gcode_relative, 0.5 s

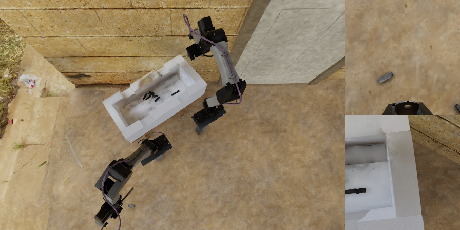R 270 -261 748, 45 -3 -89, -4 -100 1, 87. L -180 610 379, -18 44 -88, 91 41 2, 11. Camera -211 201 1585, 27 -17 -95, -54 -84 0

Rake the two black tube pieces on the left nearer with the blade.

T1 G91 G1 X0.0 Y0.0 Z0.0 A0.0 B0.0 C0.0 S87.5
T2 G91 G1 X-64.5 Y-3.6 Z-17.1 A10.4 B0.4 C8.4 S0.0
